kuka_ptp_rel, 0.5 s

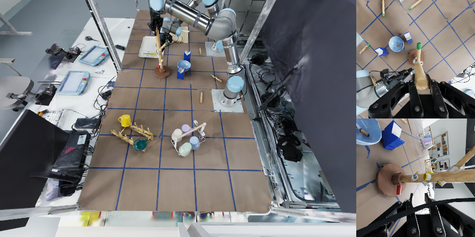R joints 86 -62 110 -159 -29 213, 625 -45 166, 23 86 -46, 30 39 87, 38. L joints -110 -120 -45 -105 91 201, 610 20 384, 0 1 -100, 64 77 1, 35. Camera 447 1137 1015, -2 -49 -87, -100 -1 3

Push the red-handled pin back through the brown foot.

R: GRIP(38.0)
L: PTP_REL {A1 0.17, A2 1.41, A3 -2.25, A4 0.84, A5 0.00, A6 0.17}
L: GRIP(0.1)
